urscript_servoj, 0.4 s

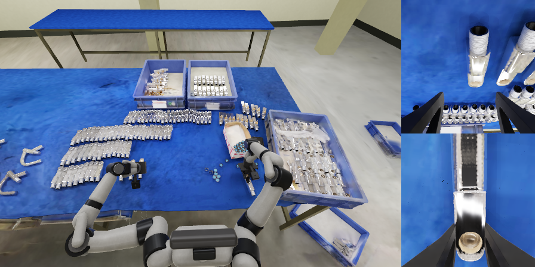R joints 42 162 45 -93 -33 -79 -2, 380 -299 33, -35 -5 -94, -14 99 0, 28. L joints 32 97 57 -124 -42 -58 -45, 430 352 82, 47 7 -88, -9 100 4, 54. Camera -69 18 1013, 63 -3 -77, -4 -100 2
servoj([0.7363, 2.8203, 0.7800, -1.6154, -0.5803, -1.3751, -0.0291]) # right
rq_move(176) # right
servoj([0.5515, 1.6947, 1.0017, -2.1635, -0.7399, -1.0125, -0.7830]) # left
rq_move(103) # left

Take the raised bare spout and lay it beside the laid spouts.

servoj([0.5946, 2.8021, 0.7701, -1.6765, -0.4497, -1.3667, -0.0313]) # right
rq_move(255) # right
servoj([0.4822, 1.9746, 0.9698, -2.1911, -0.5628, -0.9341, -0.8718]) # left
rq_move(98) # left
